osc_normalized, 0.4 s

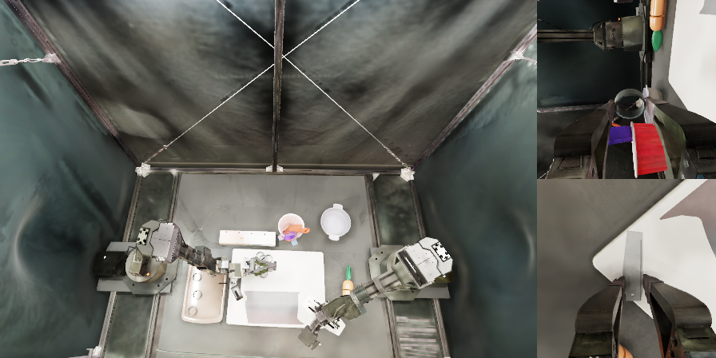R -156 -175 17, -1 0 -100, 63 77 -1, 17. L -7 0 113, -1 -100 -2, 1 2 -100, 30. Camera -219 15 1234, 45 1 -89, 2 -100 0

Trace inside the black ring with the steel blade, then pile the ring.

[0.165, 0.079, 0.200, -0.016, -0.011, -0.245, 1.00, 0.000, 0.000, 0.000, 0.000, 0.000, 0.000, 0.57]
